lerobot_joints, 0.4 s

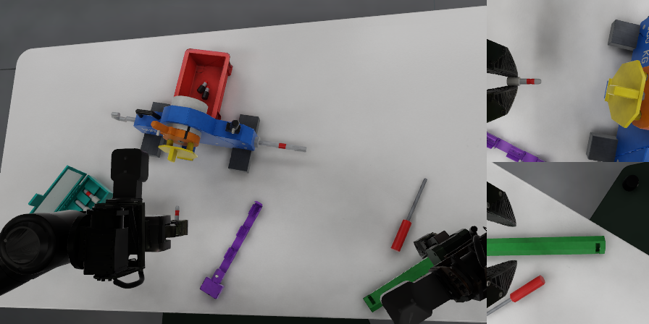R joints -106 -81 135 -115 9 1 58, 324 -367 57, -3 5 -100, 83 55 0, 45. L joints -48 40 -67 -111 135 26 88, 378 91 64, 17 0 -99, 3 -100 0, 11. Camera 308 -204 862, 23 20 -95, 5 -98 -20
{"right_j1.pos": -106.2, "right_j2.pos": -80.6, "right_j3.pos": 134.9, "right_j4.pos": -115.0, "right_j5.pos": 8.9, "right_j6.pos": 1.2, "right_j7.pos": 57.9, "right_grip.pos": 48, "left_j1.pos": -48.0, "left_j2.pos": 40.2, "left_j3.pos": -66.7, "left_j4.pos": -110.5, "left_j5.pos": 134.5, "left_j6.pos": 25.9, "left_j7.pos": 88.0, "left_grip.pos": 12}

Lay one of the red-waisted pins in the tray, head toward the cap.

{"right_j1.pos": -106.2, "right_j2.pos": -80.6, "right_j3.pos": 134.9, "right_j4.pos": -115.0, "right_j5.pos": 8.9, "right_j6.pos": 1.2, "right_j7.pos": 57.9, "right_grip.pos": 48, "left_j1.pos": -61.4, "left_j2.pos": 20.9, "left_j3.pos": -77.9, "left_j4.pos": -91.0, "left_j5.pos": 133.7, "left_j6.pos": 45.5, "left_j7.pos": 78.9, "left_grip.pos": 0}
